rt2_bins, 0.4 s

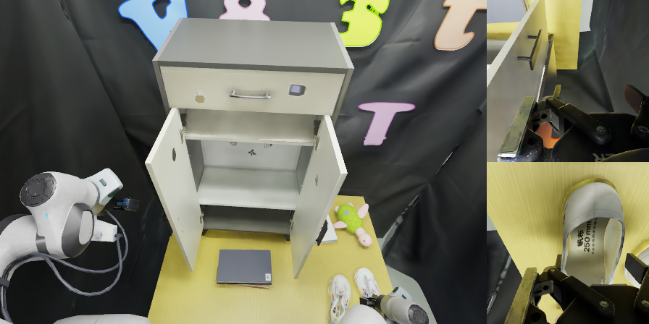R 304 -630 38, 41 2 -91, -1 100 2, 88. L 347 360 653, 48 0 -88, 0 100 0, 87. Camera -111 -54 1354, 69 4 -72, 6 -100 0

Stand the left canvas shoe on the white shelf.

0 128 128 128 127 128 128 124 128 128 128 128 128 128 2
